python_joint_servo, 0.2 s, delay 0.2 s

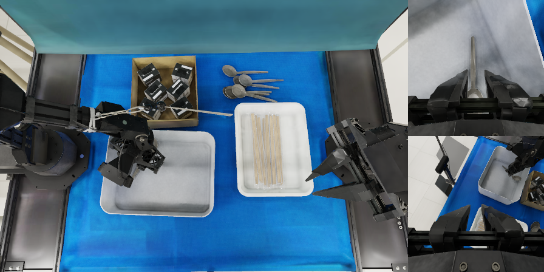R joints 22 -36 19 1 61 0, -119 -184 376, -26 67 -69, 93 37 0, 20. L joints 5 7 39 -14 61 132, -26 214 40, -24 26 -93, 48 87 12, 29. Camera -157 6 832, 26 1 -96, 0 -100 -1
right.servo_j([0.379, -0.628, 0.336, 0.011, 1.069, 0.000])
right.gripper.move(0.020)
left.servo_j([0.084, 0.126, 0.685, -0.248, 1.067, 2.296])
left.gripper.move(0.029)

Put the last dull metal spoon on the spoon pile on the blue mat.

left.servo_j([0.068, 0.181, 0.726, -0.267, 0.972, 2.320])
left.gripper.move(0.028)
